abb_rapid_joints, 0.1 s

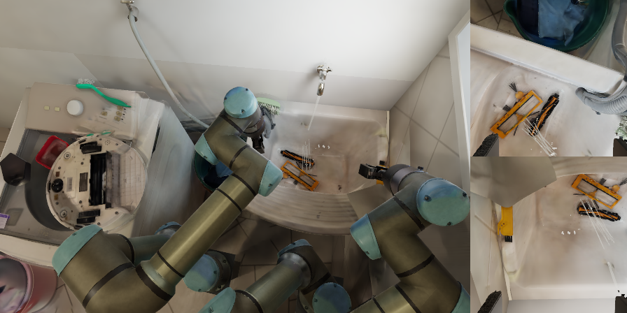R joints 45 -127 111 -96 -70 -41, 378 -272 613, 49 1 -87, 0 100 1, 88. L joints 60 -101 104 -106 -89 42, 471 94 519, 20 -10 -97, 93 32 16, 87. Camera 72 6 1391, 33 16 -93, 20 -97 -10
T_ROB_R: MoveAbsJ [44.5,-126.9,110.7,-95.9,-69.8,-40.6], vmax, fine, tool0;
T_ROB_R: g_MoveTo 87.6;
T_ROB_L: MoveAbsJ [60.0,-101.2,104.2,-106.2,-89.4,42.5], vmax, fine, tool0;
T_ROB_L: g_MoveTo 87.5;

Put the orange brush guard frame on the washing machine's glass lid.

T_ROB_L: MoveAbsJ [56.7,-94.9,102.3,-106.7,-91.5,57.7], vmax, fine, tool0;
